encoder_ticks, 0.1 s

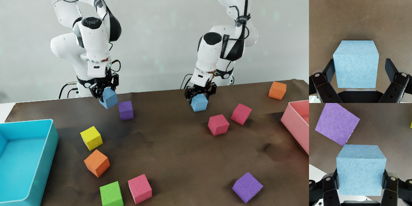R joints 19 -43 7 -167 5 126 -17, 270 -271 116, 0 0 -100, 64 -77 0, 61. L joints -17 -21 -29 -159 -15 140 -36, 281 165 45, -1 0 -100, 11 -99 0, 87. Camera 963 -139 728, -71 9 -70, 12 99 0
2266,1562,2128,152,2099,3480,1860,61,1850,1813,1716,241,1878,3639,1637,87

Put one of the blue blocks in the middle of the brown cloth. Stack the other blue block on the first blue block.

2266,1562,2128,152,2099,3480,1860,22,1852,1812,1713,231,1884,3653,1634,46
